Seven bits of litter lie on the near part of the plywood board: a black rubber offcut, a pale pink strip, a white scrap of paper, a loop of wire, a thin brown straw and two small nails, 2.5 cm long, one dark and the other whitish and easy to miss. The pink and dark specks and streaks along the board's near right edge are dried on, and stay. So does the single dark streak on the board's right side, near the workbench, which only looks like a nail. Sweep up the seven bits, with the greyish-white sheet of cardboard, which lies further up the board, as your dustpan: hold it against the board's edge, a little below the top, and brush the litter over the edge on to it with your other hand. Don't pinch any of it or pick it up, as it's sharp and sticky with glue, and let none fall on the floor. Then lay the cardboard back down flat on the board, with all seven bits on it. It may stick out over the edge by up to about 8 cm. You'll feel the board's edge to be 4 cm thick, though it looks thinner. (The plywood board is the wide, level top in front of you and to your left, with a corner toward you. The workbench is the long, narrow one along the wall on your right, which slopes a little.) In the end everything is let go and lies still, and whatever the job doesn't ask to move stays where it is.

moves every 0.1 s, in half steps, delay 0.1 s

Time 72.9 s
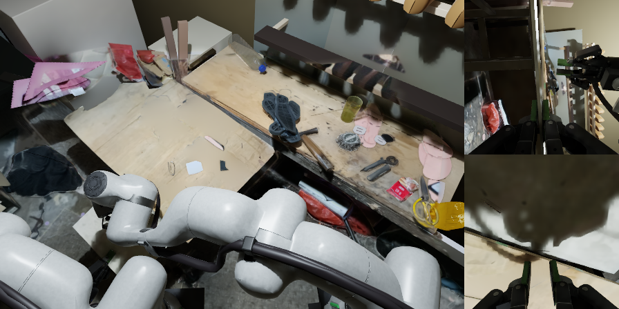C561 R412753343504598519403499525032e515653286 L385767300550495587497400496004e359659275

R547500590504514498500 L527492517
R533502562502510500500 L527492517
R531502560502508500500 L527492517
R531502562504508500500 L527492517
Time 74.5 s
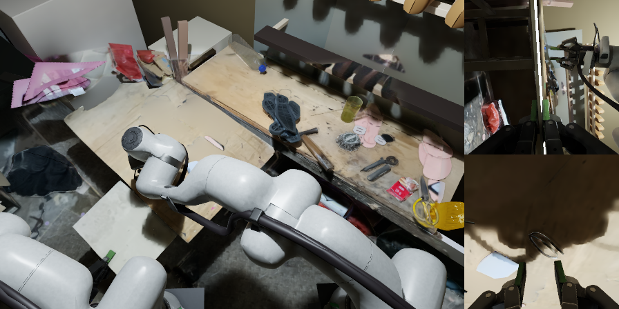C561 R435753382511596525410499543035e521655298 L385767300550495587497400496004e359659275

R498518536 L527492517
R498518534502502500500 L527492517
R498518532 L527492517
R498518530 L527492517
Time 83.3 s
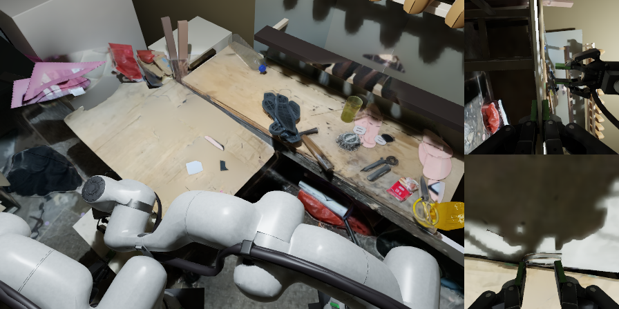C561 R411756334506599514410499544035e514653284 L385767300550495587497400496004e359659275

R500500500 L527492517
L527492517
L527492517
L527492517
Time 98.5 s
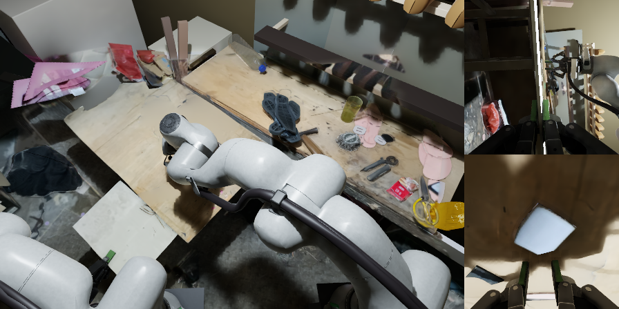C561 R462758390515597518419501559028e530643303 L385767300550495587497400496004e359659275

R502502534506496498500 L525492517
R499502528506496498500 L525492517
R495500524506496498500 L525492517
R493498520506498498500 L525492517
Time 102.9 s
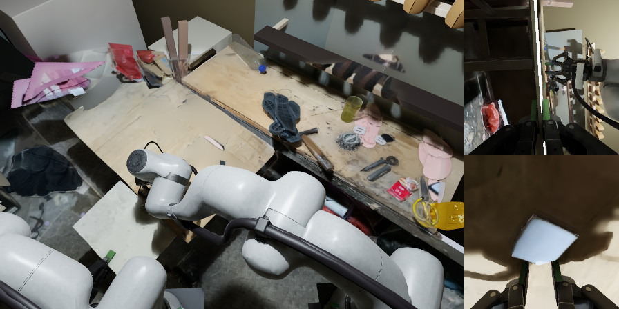C561 R440761365515596524418499557028e521646292 L385767300550495587497400496004e359659275

R469526414494506498500e480506469 L525492517
R461528404492506500500 L525492517
R459526408492504502500 L525492517
R459522414490506505500e483510475 L525492517
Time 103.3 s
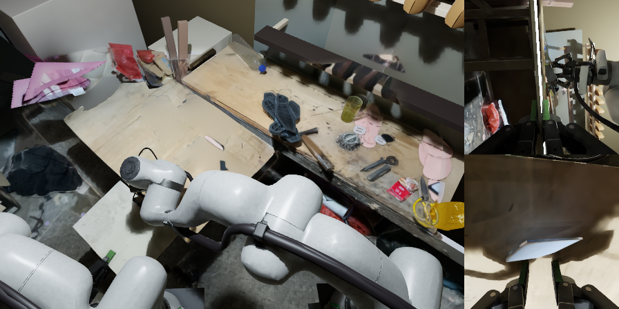C561 R437762359515596523418499557028e520646290 L385767300550495587497400496004e359659275

R453520408488506505500 L525492517
R457524416488506505500 L525492517
R462526430488506505500 L525492517
R465530444488506505500 L525492517
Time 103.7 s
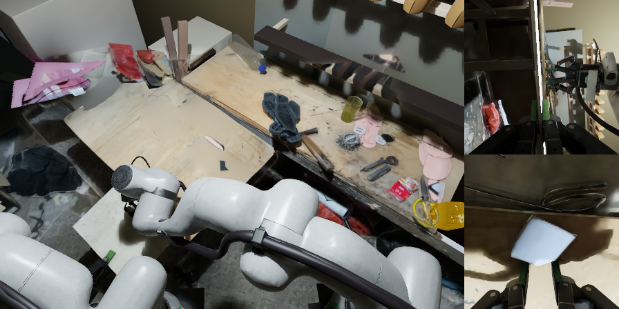C561 R430762348513597519418499557028e519646288 L385767300550495587497400496004e359659275

R463526448488506505500 L525492517
R461522446490504505500 L525492517
R452524434486506507500e483528489 L525492517
R446526427486506507500 L525492517
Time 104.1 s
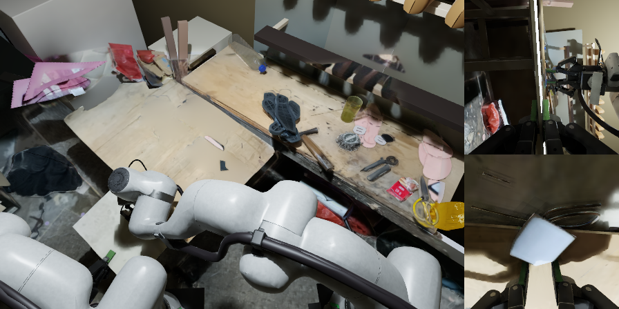C561 R425762343510598516418500557028e518647287 L385767300550495587497400496004e359659275

R452530434488506507500 L525492517
R459526440490504505500e483528487 L525492517
R457528438488506507500 L525492517
R461532440488504507500 L525492517
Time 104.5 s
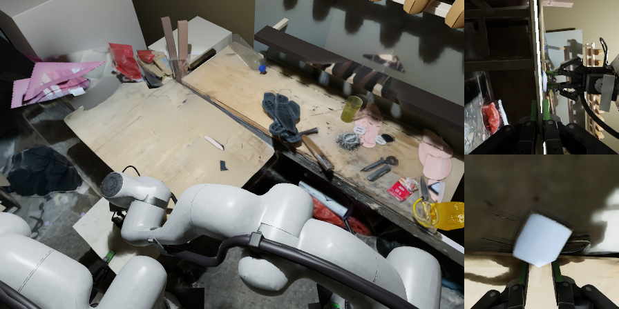C561 R421762337508599512418499557028e517648286 L385767300550495587497400496004e359659275

R463534442490504505500 L525492517
R471512451492504504500e487516487 L525492517
R472486455492504504500 L525492517
R480460469494504502500 L525492517
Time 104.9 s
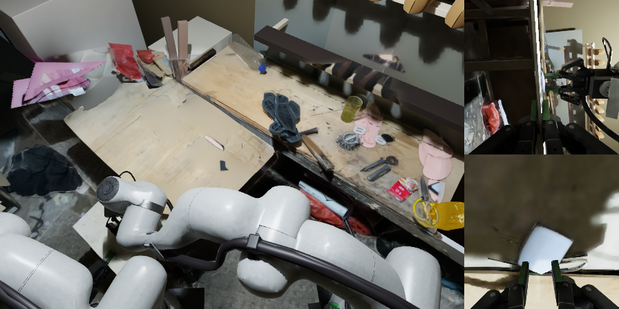C561 R417763331506599509418500557028e516649285 L385767300550495587497400496004e359659275

R487436481496504500500 L525492517
R495446484 L525492517
R499466484 L525492517
R503490484 L525492517
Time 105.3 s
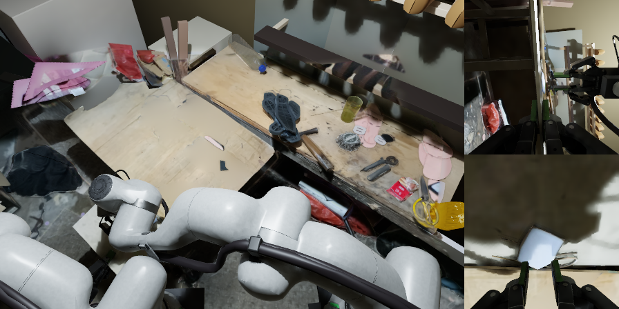C561 R415755331505599509418499558028e516648284 L385767300550495587497400496004e359659275

R505506484 L525492517
R500500500500500500500 L525492517
L525492517
L525492517
L525492517
L525492517
L525492517
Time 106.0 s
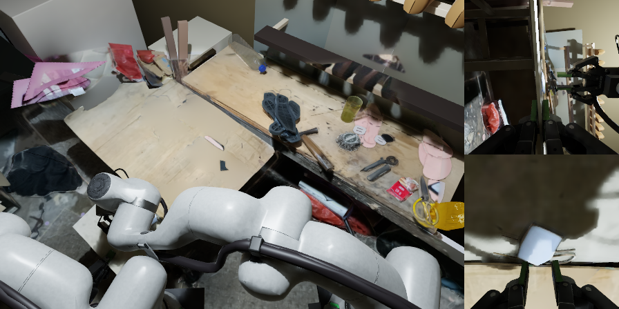C561 R415755331506599509418499558028e517647284 L385767300550495587497400496004e359659275

L525492517
R498500496 L525492517
R498500496 L525492517
L525492517
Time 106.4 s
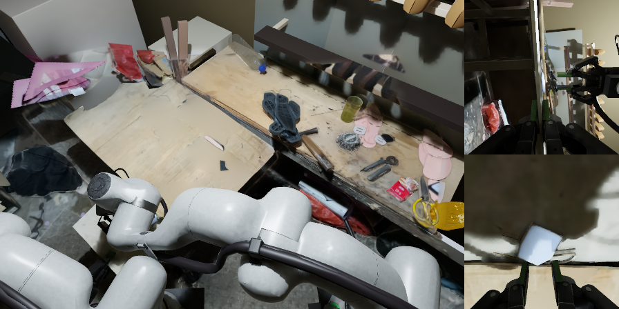C561 R415755331506599509418499558028e516647284 L385767300550495587497400496004e359659275

L525492517
L525492517
L525492517
L525492517
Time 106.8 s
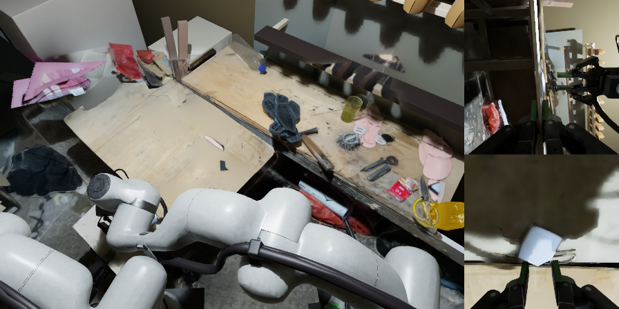C561 R415755331506599509418499558028e517647284 L385767300550495587497400496004e359659275

L525492517
L525492517
R523490517500502500494 L525492517
R544484536500502500494 L525492517
R544488532500502500495 L525492517
R562484539500502498500 L525492517
R574480538500504498500 L525492517
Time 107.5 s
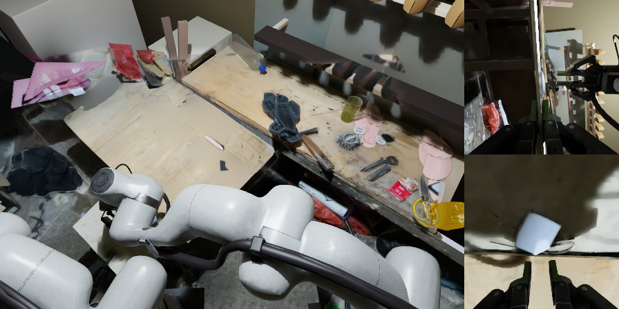C561 R419753337506599510419499558021e518645285 L385767300550495587497400496004e359659275

R584480544 L525492517
R574486530500502498500 L525492517
R578494532502504498500 L525492517
R582498534 L525492517
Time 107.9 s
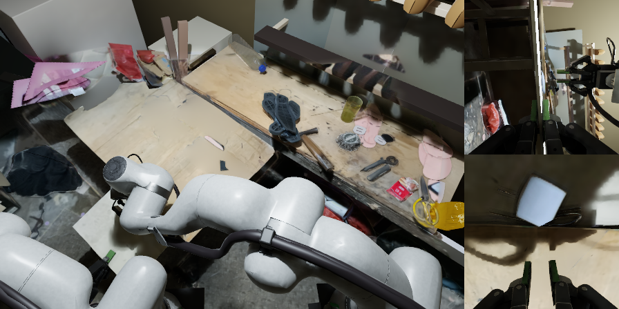C561 R428752345508599511420500560021e521640287 L385767300550495587497400496004e359659275

R590502539504504498500 L525492517
R576500530 L525492517
R580500532502504496500 L525492517
R582502536504504496500 L525492517
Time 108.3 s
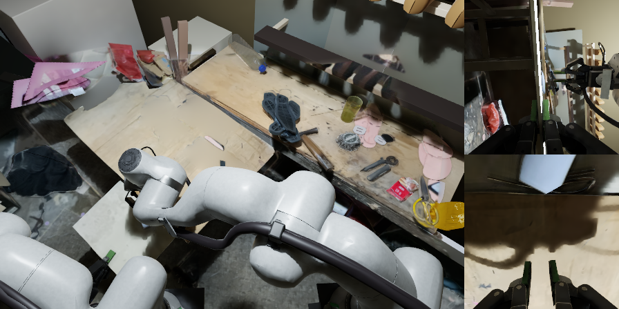C561 R437753352509599512422500563021e525636289 L385767300550495587497400496004e359659275

R588504543504504496500 L525492517
R574506532 L525492517
R576506534504502498500 L525492517
R578502536506502498500 L525492517
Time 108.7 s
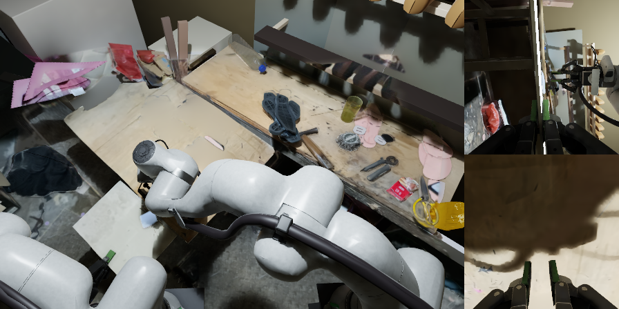C561 R448754360511599512424500565021e528634291 L385767300550495587497400496004e359659275

R586502543506502496500 L525492517
R574502532504502496500 L525492517
R576502534504502496500 L525492517
R578500538506502496500 L525492517
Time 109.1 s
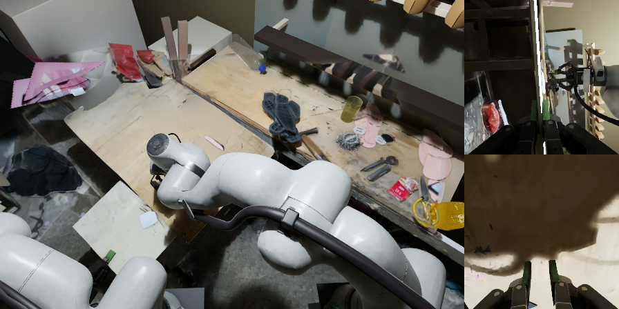C561 R457755367513598513426501568021e530632293 L385767300550495587497400496004e359659275

R586498543506502496500 L525492517
R572500532506500496500 L525492517
R574498532504500498500 L525492517
R574498534504500496500 L525492517
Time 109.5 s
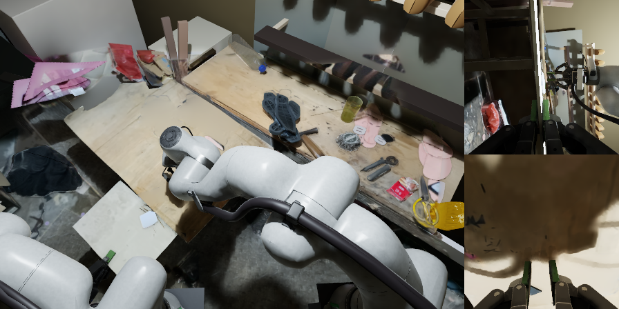C561 R466756374515598515428501569021e532631295 L385767300550495587497400496004e359659275

R582498540506502496500 L525492517
R568496530 L525492517
R570504532 L525492517
R570508530504500498500 L525492517
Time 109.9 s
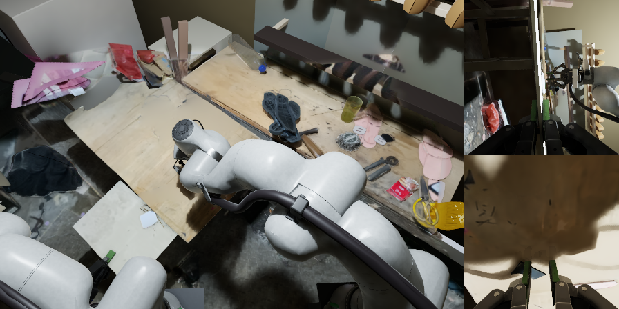C561 R476756382517597516430500571021e535630298 L385767300550495587497400496004e359659275

R570510530 L525492517
R566508527 L525492517
R547506516 L525492517
R539504510502498498500 L525492517
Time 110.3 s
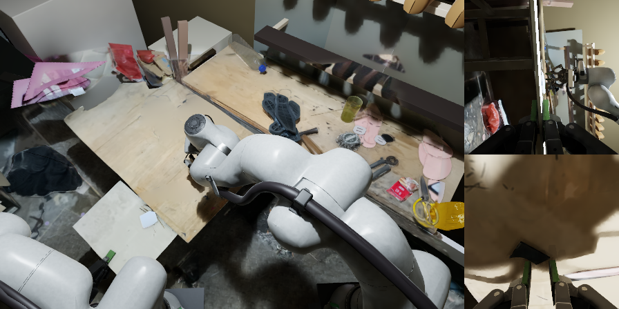C561 R484758388517597516431500572021e536630299 L385767300550495587497400496004e359659275

R532504506 L525492517
R530504504 L525492517
R528504505 L525492517
R528504505 L525492517
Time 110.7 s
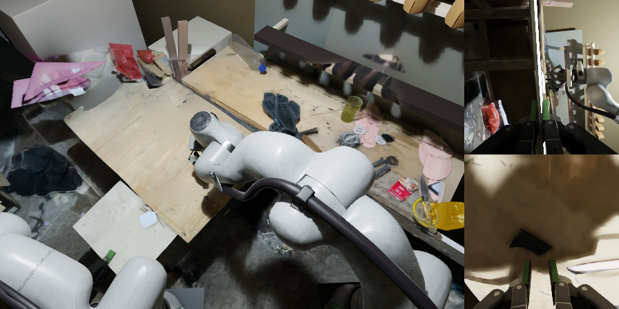C561 R487758390518597516431500572021e537630301 L385767300550495587497400496004e359659275

R526504505504498498500 L525492517
R526506503 L525492517
R524506503 L525492517
R520506499 L525492517
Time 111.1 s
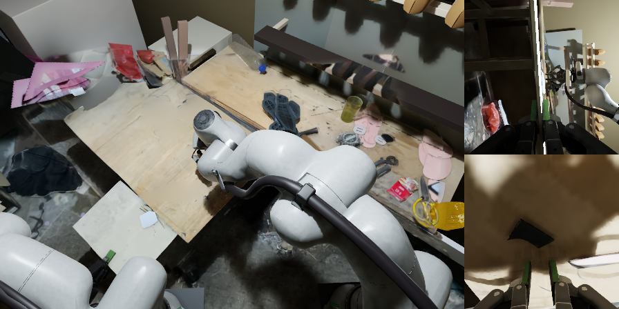C561 R490758392518597517431500573021e538630301 L385767300550495587497400496004e359659275

R516506497 L525492517
R512504495 L525492517
R510504493 L525492517
R510504493 L525492517
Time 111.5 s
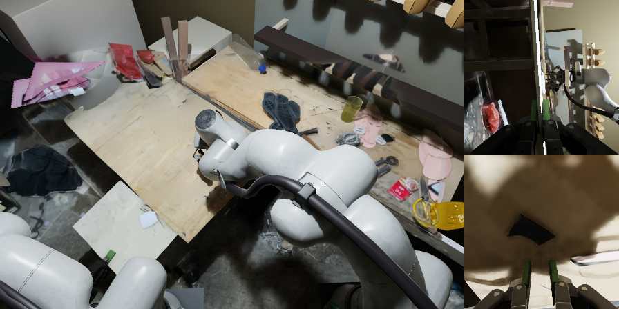C561 R491758392518597517432500573021e538630301 L385767300550495587497400496004e359659275

R500500500500500500500 L525492517
R500500500 L525492517
L525492517
R496498498 L525492517
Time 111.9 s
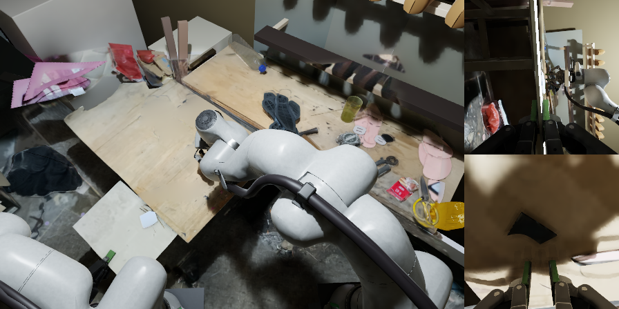C561 R491759393519597518431500573021e538630302 L385767300550495587497400496004e359659275

R494498498 L525492517
R494498498 L525492517
R496496500 L525492517
R498496500 L525492517
